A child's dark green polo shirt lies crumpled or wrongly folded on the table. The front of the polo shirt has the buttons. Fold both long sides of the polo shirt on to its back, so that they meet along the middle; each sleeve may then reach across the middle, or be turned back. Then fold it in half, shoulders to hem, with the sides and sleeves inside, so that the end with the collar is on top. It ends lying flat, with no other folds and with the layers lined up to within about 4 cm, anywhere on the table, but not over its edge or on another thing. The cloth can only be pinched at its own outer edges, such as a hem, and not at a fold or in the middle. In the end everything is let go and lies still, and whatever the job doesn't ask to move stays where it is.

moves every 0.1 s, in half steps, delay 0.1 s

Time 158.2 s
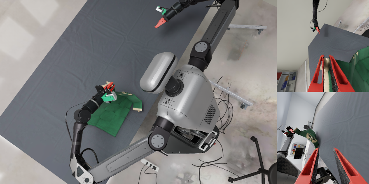C579 R532789412424538447504584554036 L471754311552544573533569436012

L557594594490506507490
L554596594492504507490
L548598595495502506490
L546598595496502505490
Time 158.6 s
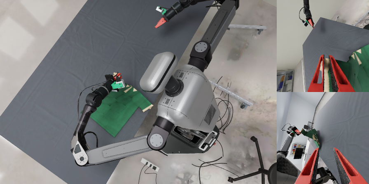C579 R532789412424538447504584554036 L479775331548553570529566430012

L542602593500502503490
L541602592502500504490
L538604589503498502490
L538604589506500502490
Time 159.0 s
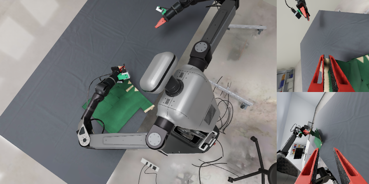C579 R532789412424538447504584554036 L483795348544555571527567431012

L534602584508500503490
L535596580509500504490
L531584571510498503490
L529576565510496503490
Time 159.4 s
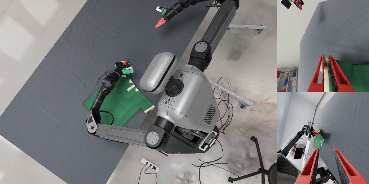C579 R532789412424538447504584554036 L486812362541553575527571435012

L526564552508496503490
L523554543508498503490
L517536531506498502490
L513526520
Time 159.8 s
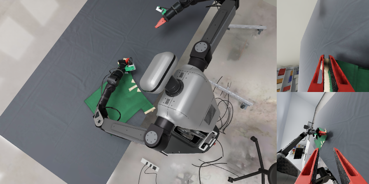C579 R532789412424538447504584554036 L488825371536550579527575440012

L511510511501500498519
L510500507500500500519
L509496504501500498514
L509496502
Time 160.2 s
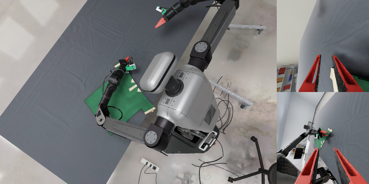C579 R532789412424538447504584554036 L488827373536550579528575440029

L507498500
L507498500
L507498500
L506498502
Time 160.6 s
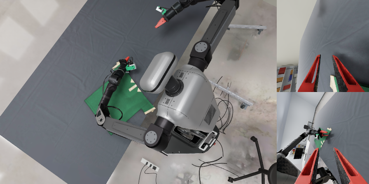C579 R532789412424538447504584554036 L489827373536550579528575440029

L504498501
hold
hold
hold
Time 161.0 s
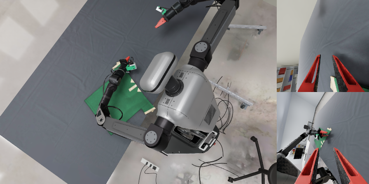C579 R532789412424538447504584554036 L489827373536549579528576441029

hold
L496496495
L494490488
L480480470500496500500
L465476453498492499500
L439478431499480492507
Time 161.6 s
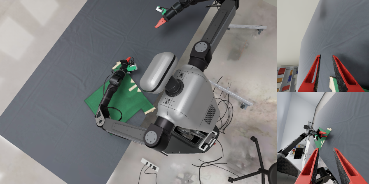C579 R532789412424538447504584554036 L490823369537548580531575441029

L423478416499468484507
L405488400499454479500
L399494392498446473500
L399500388497444470500
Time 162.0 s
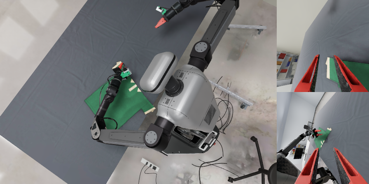C579 R532789412424538447504584554036 L477818356522543587555568452036

L399500385497442470500
L397500384496442472500
L400502383496442472500
L399506385496440469500
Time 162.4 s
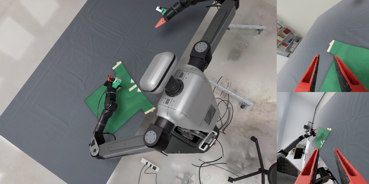C579 R532789412424538447504584554036 L459817336496541591584550481036

L402510388496440469500
L402516388496442469500
L407522388497442470500
L405530387496442469500
